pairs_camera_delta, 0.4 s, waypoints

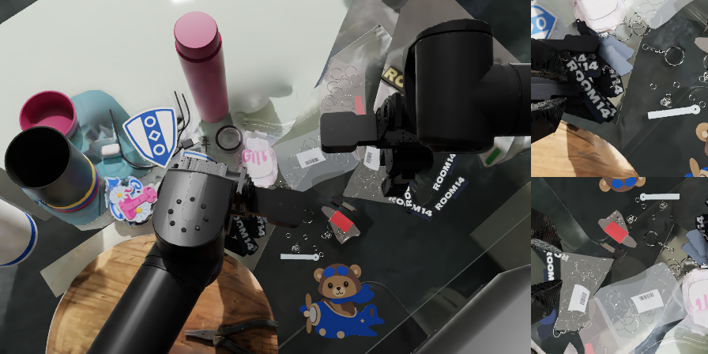R 197 -6 914, 0 29 96, 0 -96 29, 32. L -74 76 953, -1 27 96, -18 95 -27, 21. Camera 976, 0 -28 -96

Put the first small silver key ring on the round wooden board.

R: rotation rx=-0.1 ry=+0.1 rz=+0.0 grip=+1 | L: position x=+0 y=-1 z=-4 rotation rx=+0.2 ry=+0.3 rz=-0.1 grip=+3
